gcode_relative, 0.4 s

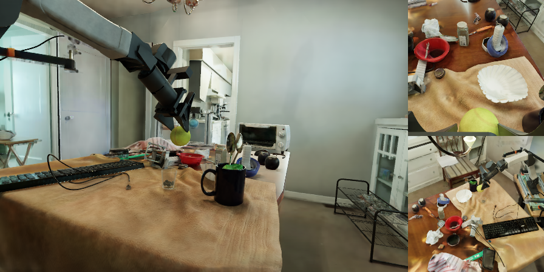R 544 140 196, 78 17 -60, 23 -97 2, 57. Camera 177 -388 235, 67 74 -9, 74 -67 5

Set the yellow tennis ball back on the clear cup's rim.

G91 G1 X-9.1 Y2.9 Z-10.5 A-0.3 B1.5 C0.6 S49.6
